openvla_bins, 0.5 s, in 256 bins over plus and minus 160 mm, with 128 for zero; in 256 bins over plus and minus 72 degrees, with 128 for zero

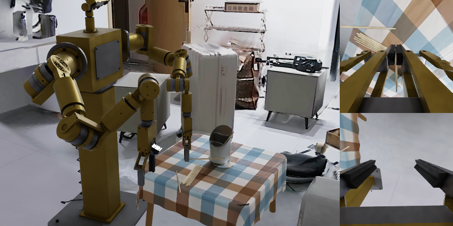R -86 247 1432, -3 94 35, -32 32 -89, 91. L 84 225 1929, 1 95 30, -11 -30 95, 3. Camera 943, 0 -94 -34

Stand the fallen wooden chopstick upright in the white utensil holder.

128 128 128 128 128 128 255 128 123 114 124 121 127 0
